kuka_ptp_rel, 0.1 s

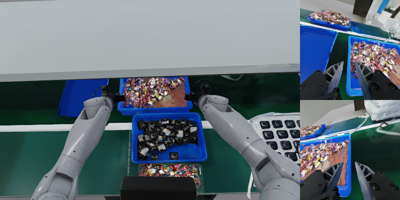R joints -48 -56 36 -70 80 23 -22, 640 -174 96, 76 18 -62, 4 -97 -23, 29. L joints 63 -64 -65 -77 -59 36 24, 625 205 104, 78 -10 -62, 4 -98 21, 30. Camera -17 1 939, 59 4 -80, 2 -100 -3

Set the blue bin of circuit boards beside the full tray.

R: PTP_REL {A1 0.11, A2 -0.17, A3 -0.07, A4 0.10, A5 -0.03, A6 0.01, A7 -0.14}
R: GRIP(29.4)
L: PTP_REL {A1 -0.13, A2 -0.08, A3 0.06, A4 0.13, A5 0.03, A6 0.02, A7 0.07}
